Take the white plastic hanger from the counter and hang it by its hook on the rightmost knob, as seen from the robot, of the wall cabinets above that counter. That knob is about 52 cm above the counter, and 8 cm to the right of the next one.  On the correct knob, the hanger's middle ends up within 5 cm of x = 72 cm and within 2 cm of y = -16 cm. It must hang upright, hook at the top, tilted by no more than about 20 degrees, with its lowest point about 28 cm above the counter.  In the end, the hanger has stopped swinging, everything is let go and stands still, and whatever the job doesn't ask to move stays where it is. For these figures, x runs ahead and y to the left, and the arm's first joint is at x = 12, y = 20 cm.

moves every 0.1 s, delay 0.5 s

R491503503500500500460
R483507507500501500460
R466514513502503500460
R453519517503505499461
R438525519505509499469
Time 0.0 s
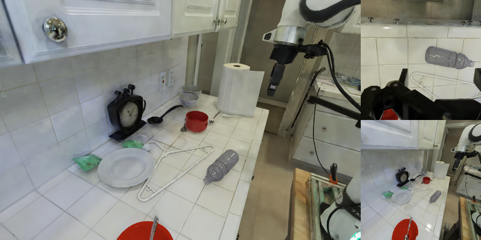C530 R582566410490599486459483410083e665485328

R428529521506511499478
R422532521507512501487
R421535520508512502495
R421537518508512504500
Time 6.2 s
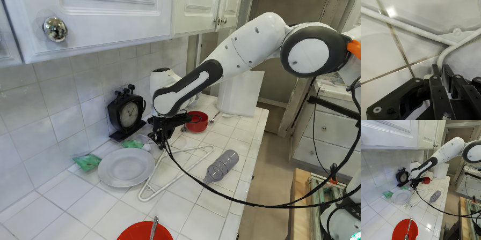C530 R486640422502600498424500435006e576518371

R501500500
R501500500
R501500500
R502500500
R501500500
R501500500
R501500500
R501500500
R501500500
R501500500
R501500500
R501500500
R501500500
R501500500
R501500500
R501500499
R501500499
R501500500
R505499499
R509498499
R514497498
R518496497
R520492496
R521488495
R518479497502498503494
R514469498503497506494
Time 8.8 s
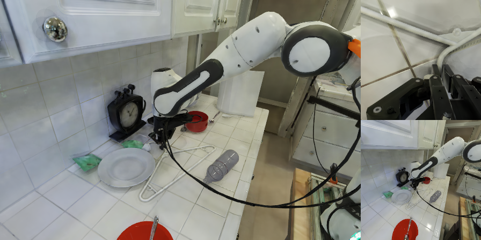C530 R488640422502600498424500435006e576516370

R514453501504495513494
R518441502506494519494
R525427503507493525494
R533418501507492528494
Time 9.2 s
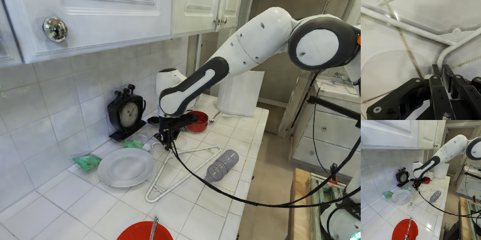C530 R494639421504600497423501436006e580512370

R538411501507491529494
R541409501508491529494
R541409504509492527494
R540410505510492526494
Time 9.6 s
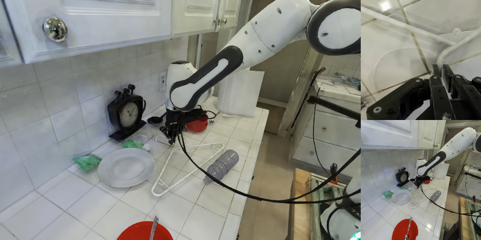C530 R499625424485599502426490433006e593499366

R537411508510493525494
R535411510511493524494
R534411512510493523494
R534411512509493522494
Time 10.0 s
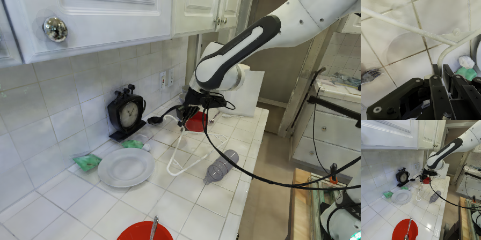C530 R510601426457590504436472428006e612486357

R533411515509494522494
R532411517510494523494
R532412521511495523494
R531414523512495522494
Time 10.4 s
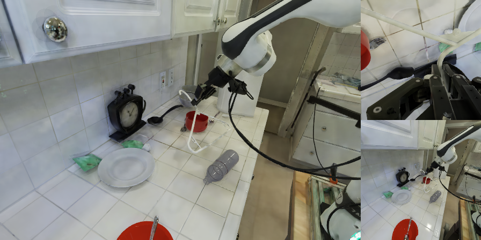C530 R519580430439579508445465424006e628481347

R531416529514497522494
R530417533515498521494
R528419542519500522494
R526420550521502522494
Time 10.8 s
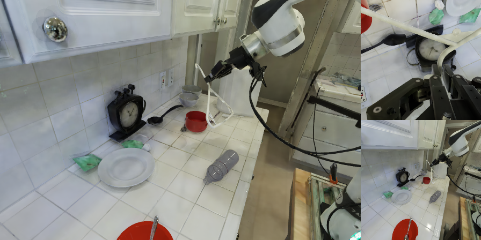C530 R531554437421560512457460419006e643480337

R523428559525506521494
R519436566528509520494
R512451563527510516494
R506464561526511512494
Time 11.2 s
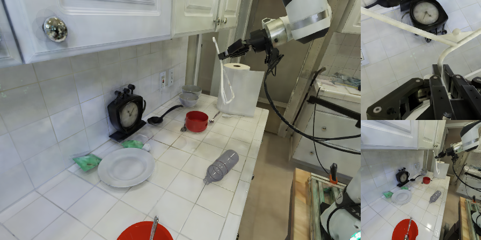C530 R541536445412543518464462415006e651481333

R499476552521510507494
R495482544518508505494
R492485532513505502494
R492486523509502501494
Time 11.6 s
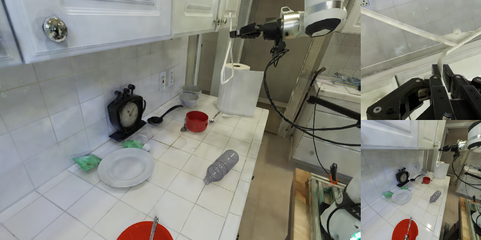C530 R550518460407516534463473411006e654481334

R492485517507500500494
R493484514505500500494
R493485512505500500494
R493486512505500500494
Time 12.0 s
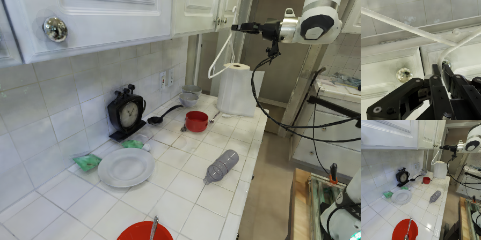C530 R552516471411503545456484412006e652481338

R494489511504500500494
R495493508
R497497505
hold
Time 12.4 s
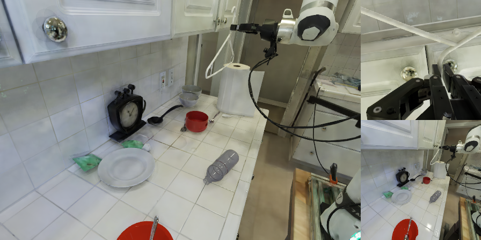C530 R552515472411502545455486412006e650481340

hold
R502500498
R502500498
R502500497
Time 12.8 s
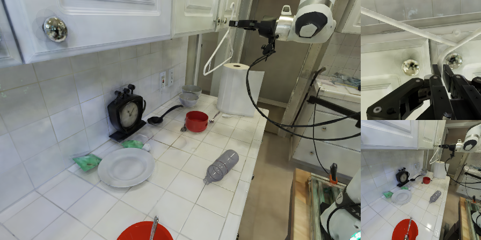C530 R550512475411500545455489411006e649480341

R501500497
R501500497
R501500497
R501500497
R501500497
R501500497
R501500497
R501500497
R501500497
R501500498
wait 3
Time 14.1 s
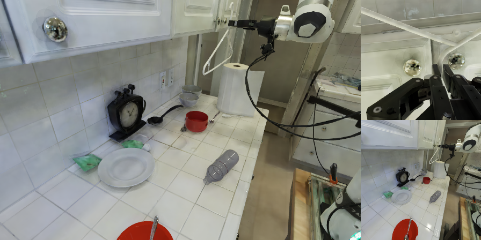C530 R550512475411500545455489411006e648480342

hold
hold
R504506514
R509512527
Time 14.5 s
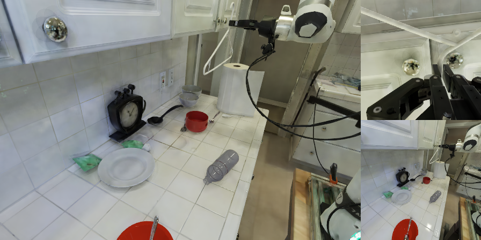C530 R550512475411500545455489411006e648480342

R509512528
R511517538
R509518544
R504517546
R499518545
R489513538500500497494
R481508532
